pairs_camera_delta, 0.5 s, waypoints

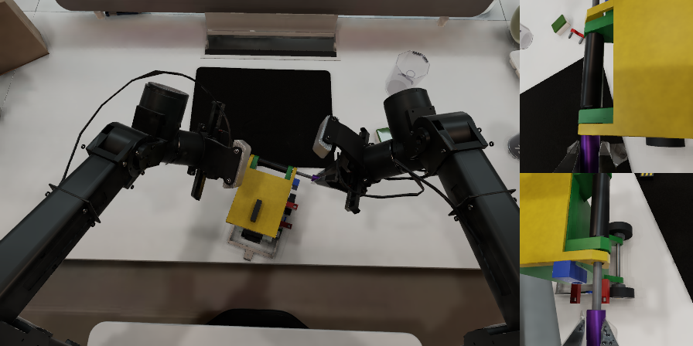R 115 11 612, -69 25 68, 30 -76 58, 11. L -37 -32 629, 73 8 67, -27 95 17, 11. Camera 756, 0 -35 -94

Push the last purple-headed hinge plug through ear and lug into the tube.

R: position x=-5 y=-3 z=+1 rotation rx=+0.1 ry=+0.5 rz=+0.0 grip=-11 | L: position x=+0 y=+0 z=+0 rotation rx=-0.1 ry=-0.5 rz=-0.3 grip=-11
